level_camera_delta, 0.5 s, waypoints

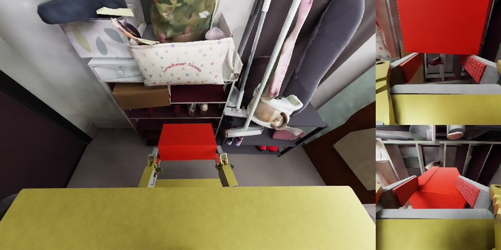R 158 668 273, -17 16 97, -1 99 -16, 72. L -166 668 268, 13 15 98, 2 99 -15, 73. Base. Camera 596, 0 83 56, 100 0 0

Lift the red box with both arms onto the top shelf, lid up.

R503472506512499500499 L503471505512499500499 B500500514
